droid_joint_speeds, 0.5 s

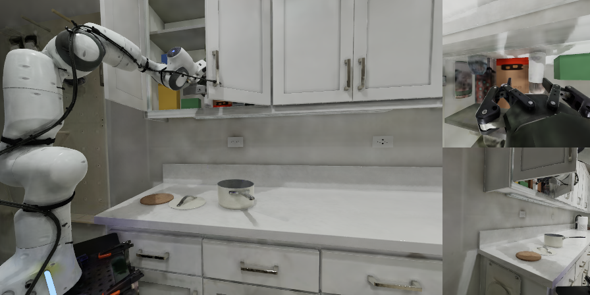R joints 39 1 -20 -97 27 164 -29, 717 239 614, 83 41 -37, -44 90 1, 80. Camera 94 -683 356, 60 80 -5, 80 -60 -2

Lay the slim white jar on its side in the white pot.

[0.01, 0.01, -0.01, 0.00, -0.03, 0.02, 0.03, 0.08]
